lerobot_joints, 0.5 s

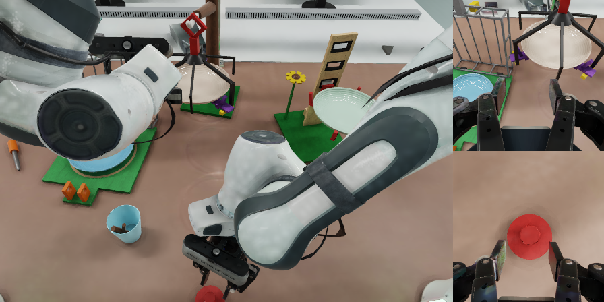R joints 37 16 40 -137 31 154 -101, 47 6 83, -37 21 -91, 48 88 1, 46. L joints -56 -19 -10 -143 69 129 -111, 354 135 340, 84 1 -55, 2 -100 0, 50. Camera -134 6 728, 65 -4 -76, -2 -100 3
{"right_j1.pos": 37.5, "right_j2.pos": 16.1, "right_j3.pos": 40.2, "right_j4.pos": -136.8, "right_j5.pos": 30.8, "right_j6.pos": 153.7, "right_j7.pos": -101.0, "right_grip.pos": 55, "left_j1.pos": -55.9, "left_j2.pos": -18.8, "left_j3.pos": -10.3, "left_j4.pos": -143.2, "left_j5.pos": 69.4, "left_j6.pos": 128.7, "left_j7.pos": -111.3, "left_grip.pos": 59}

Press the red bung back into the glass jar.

{"right_j1.pos": 37.7, "right_j2.pos": 16.9, "right_j3.pos": 40.0, "right_j4.pos": -136.3, "right_j5.pos": 30.5, "right_j6.pos": 153.7, "right_j7.pos": -100.5, "right_grip.pos": 54, "left_j1.pos": -55.9, "left_j2.pos": -18.8, "left_j3.pos": -10.3, "left_j4.pos": -143.2, "left_j5.pos": 69.4, "left_j6.pos": 128.7, "left_j7.pos": -111.3, "left_grip.pos": 58}
